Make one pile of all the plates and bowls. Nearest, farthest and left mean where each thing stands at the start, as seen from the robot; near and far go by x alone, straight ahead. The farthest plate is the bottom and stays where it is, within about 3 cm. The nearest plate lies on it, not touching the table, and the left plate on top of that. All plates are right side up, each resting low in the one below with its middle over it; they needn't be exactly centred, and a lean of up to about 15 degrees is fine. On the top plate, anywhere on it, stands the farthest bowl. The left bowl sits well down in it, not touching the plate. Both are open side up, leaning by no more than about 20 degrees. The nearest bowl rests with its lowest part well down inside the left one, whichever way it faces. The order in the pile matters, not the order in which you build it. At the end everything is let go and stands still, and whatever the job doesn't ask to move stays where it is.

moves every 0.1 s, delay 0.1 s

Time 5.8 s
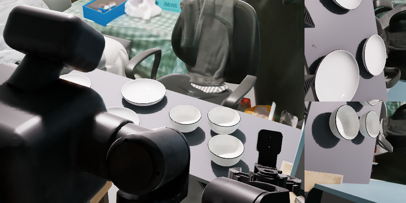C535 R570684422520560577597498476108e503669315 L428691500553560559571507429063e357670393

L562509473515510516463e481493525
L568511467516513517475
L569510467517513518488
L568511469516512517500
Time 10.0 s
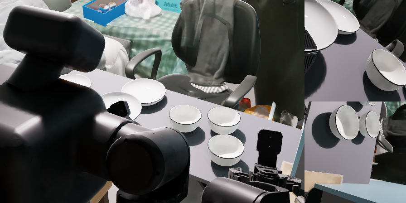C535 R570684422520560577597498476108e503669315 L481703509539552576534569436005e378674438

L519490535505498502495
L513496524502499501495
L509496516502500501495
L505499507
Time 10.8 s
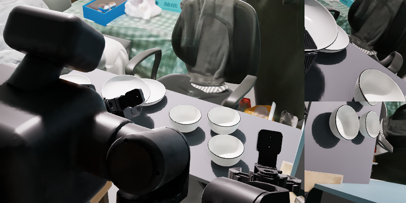C535 R570684422520560577597498476108e503669315 L487700520536548580533573440006e387673445

hold
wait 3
L503500506499500499495
L506500511
L513499524497499498495
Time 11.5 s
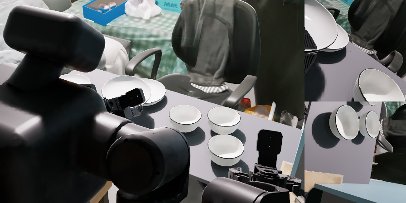C535 R570684422520560577597498476108e503669315 L488701522537549579533572440006e389672446

L519499533494500497495
L522497544492500495495
L524497551491499494495
L521501546493499496495
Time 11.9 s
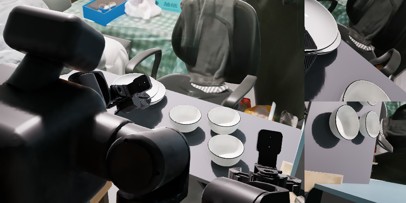C535 R570684422520560577597498476108e503669315 L497702537541555572538562431006e397668452

L517505539495499497495
L510516523497500498495
L505522512
L501520504
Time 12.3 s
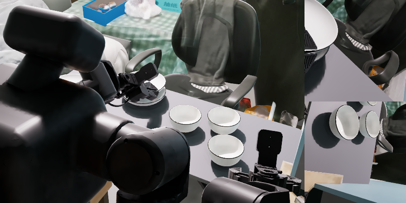C535 R570684422520560577597498476108e503669315 L502706548543557570540558429006e404665456

L500514500
L500506499
L500502498
L501500499
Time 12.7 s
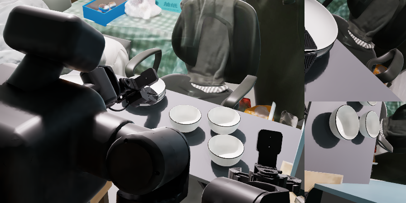C535 R570684422520560577597498476108e503669315 L502710549542557570540558429006e405665456

hold
L501500499500500500521
L501500499500500500521
L500496495499500500517
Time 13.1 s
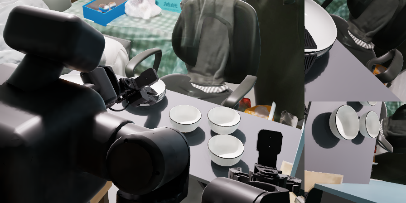C535 R570684422520560577597498476108e503669315 L502709549543557571540558429019e405665455

L499493492499500500507
L496485484500499501500
L492481477
L478477478500496500500
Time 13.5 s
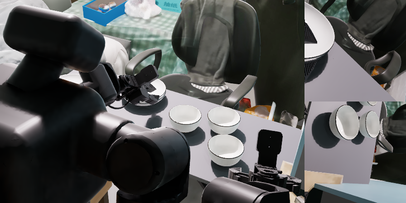C535 R570684422520560577597498476108e503669315 L501702544541556571541559430025e402666455

L461478482500493501500
L445490496500490502500e470507493
L439500507501489501500
L433508512500487502500
